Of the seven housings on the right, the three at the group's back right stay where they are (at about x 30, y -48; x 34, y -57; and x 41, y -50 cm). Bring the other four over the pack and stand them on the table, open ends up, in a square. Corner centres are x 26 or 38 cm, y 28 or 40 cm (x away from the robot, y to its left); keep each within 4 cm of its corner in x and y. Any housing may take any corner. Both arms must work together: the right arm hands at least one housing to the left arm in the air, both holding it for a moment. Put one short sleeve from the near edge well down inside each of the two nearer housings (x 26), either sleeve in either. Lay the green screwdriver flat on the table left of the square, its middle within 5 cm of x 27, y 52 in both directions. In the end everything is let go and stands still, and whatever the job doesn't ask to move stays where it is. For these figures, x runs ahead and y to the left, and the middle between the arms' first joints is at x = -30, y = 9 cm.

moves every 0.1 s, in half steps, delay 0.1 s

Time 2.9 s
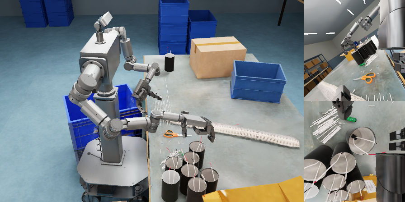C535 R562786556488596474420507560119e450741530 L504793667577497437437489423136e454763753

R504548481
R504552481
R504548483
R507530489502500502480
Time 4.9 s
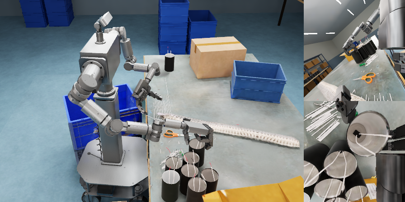C535 R564795552487596474420505560065e450744533 L504793667577497437437489423136e454763753

R488488519
R477480541
R466472558500496500500
R453474584500478500500
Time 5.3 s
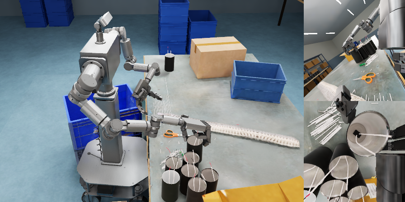C535 R559791561487596475419505559065e449742529 L504793667577497437437489423136e454763753

R449474597500464500500
R442474611502454500500
R439476614500446500500
R439476618500444500500
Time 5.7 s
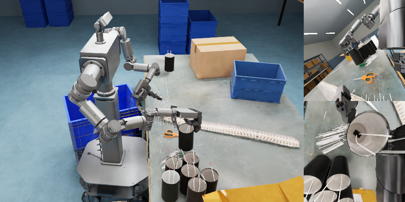C535 R547786585497596472404505528065e448739525 L504793667577497437437489423136e454763753

R441476614500446498500
R442478609500450498500
R444478607500452500500
R444478609500448500500
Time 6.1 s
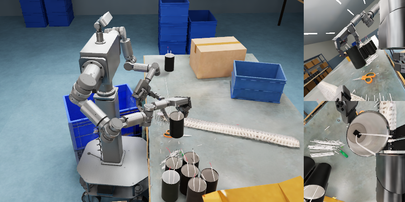C535 R534781609508596472401505489065e452736527 L504793667577497437437489423136e454763753

R444482611500448500500
R448490607500452500500
R449496601500454498500
R453500598500456500500
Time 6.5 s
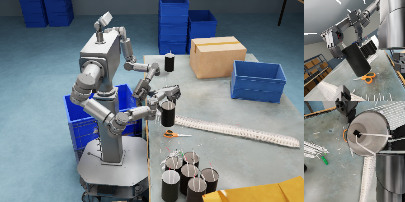C535 R522779632518596477412505452065e459734537 L504793667577497437437489423136e454763753

R455502594500458500500e522506586
R466502568502470500500e510508569
R479498547502480500500
R490500521500490500500
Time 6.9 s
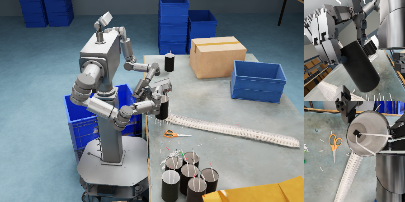C535 R514780647523596482426505432065e463734549 L504793667577497437437489423136e454763753

R499500506
hold
hold
hold
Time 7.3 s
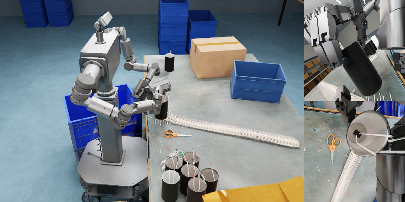C535 R514780648523596483427505432065e463733552 L504793667577497437437489423136e454763752

hold
L507498491
L514498484
L531496468
L543494455
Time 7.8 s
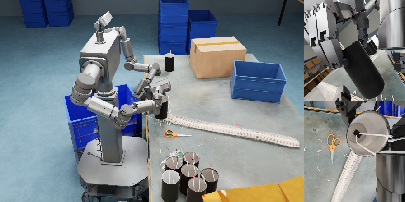C535 R514780648523596483427505432065e463733552 L508793663578497437437489423136e457761750

L545492455
L539492457
L525496469500500500479
L512496481500500498479
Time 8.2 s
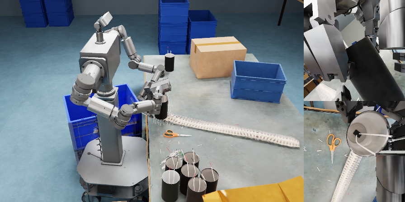C535 R514780648523596483427505432065e463733552 L516792654577496437437489423122e465755743

L505498489502500500463
L499498494500500500468
L498500496500500500473
L498500498500500500479
